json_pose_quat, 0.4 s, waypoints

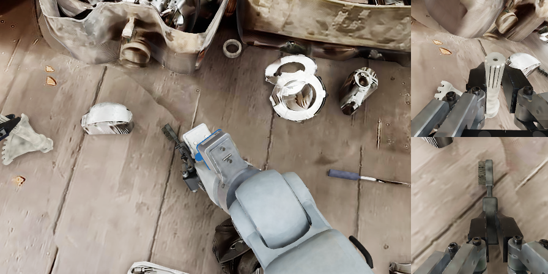R 429 17 13, 40 47 -79, 76 -65 0, 11. L 396 311 96, 83 -45 -33, -31 -86 40, 16. Camera 200 -52 747, 34 6 -94, 21 -98 2
{"right": {"position": [0.429, 0.017, 0.013], "rotation": [0.135, -0.859, -0.394, -0.298], "gripper": 0.011}, "left": {"position": [0.396, 0.311, 0.096], "rotation": [0.259, 0.814, -0.024, 0.519], "gripper": 0.016}}

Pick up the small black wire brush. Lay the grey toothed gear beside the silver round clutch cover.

{"right": {"position": [0.428, 0.017, 0.014], "gripper": 0.036}, "left": {"position": [0.395, 0.312, 0.094], "rotation": [0.257, 0.816, -0.024, 0.517], "gripper": 0.056}}
